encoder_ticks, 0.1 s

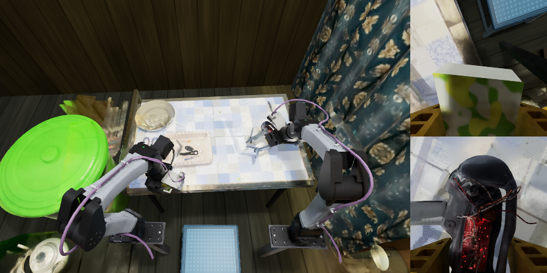R joints 2 99 68 -33 -15 -28, 404 -256 95, 42 27 -87, 55 -84 0, 50. L joints -26 73 50 -66 4 81, 173 214 93, -1 -8 -100, -96 29 -1, 56. Camera -141 28 926, 54 3 -84, 3 -100 -1
2070,3175,2824,1672,1880,1729,50,1756,2878,2618,1300,2096,2968,56

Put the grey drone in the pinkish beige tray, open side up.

2070,3175,2824,1672,1880,1729,8,1877,2892,2611,1312,2103,3046,16
